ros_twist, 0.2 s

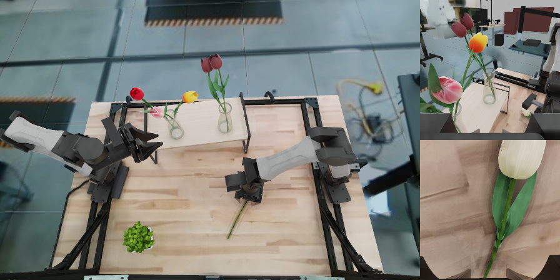R -95 -120 18, 0 -1 -100, -21 -98 1, 49. L 33 179 332, 53 -83 -15, -84 -54 0, 30. Camera -302 -28 1035, 43 5 -90, 1 -100 -5

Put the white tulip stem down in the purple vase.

right_twist: {linear: {x: 0.000, y: 0.000, z: -0.012}, angular: {x: 0.00, y: 0.00, z: 0.00}}
right_gripper: {position: 0.048}
left_twist: {linear: {x: 0.000, y: 0.000, z: 0.000}, angular: {x: 0.00, y: 0.00, z: 0.00}}
left_gripper: {position: 0.030}
